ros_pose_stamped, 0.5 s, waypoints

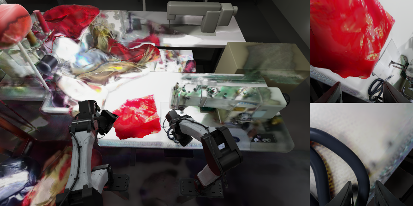R 239 -150 19, 12 -24 -96, -77 -63 6, 25. L 250 215 185, 57 -32 -76, 57 -51 65, 45. Camera -134 5 917, 56 2 -83, 5 -100 2
right_pose: {position: {x: 0.2387, y: -0.1501, z: 0.0190}, orientation: {x: 0.897, y: -0.420, z: 0.108, w: 0.084}}
right_gripper: {position: 0.0253}
left_pose: {position: {x: 0.2498, y: 0.2153, z: 0.1851}, orientation: {x: 0.845, y: 0.405, z: 0.199, w: 0.287}}
left_gripper: {position: 0.0451}

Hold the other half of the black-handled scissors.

right_pose: {position: {x: 0.2327, y: -0.1477, z: 0.0669}, orientation: {x: 0.897, y: -0.420, z: 0.108, w: 0.083}}
right_gripper: {position: 0.0255}
left_pose: {position: {x: 0.2498, y: 0.2153, z: 0.1851}, orientation: {x: 0.845, y: 0.405, z: 0.198, w: 0.287}}
left_gripper: {position: 0.0453}
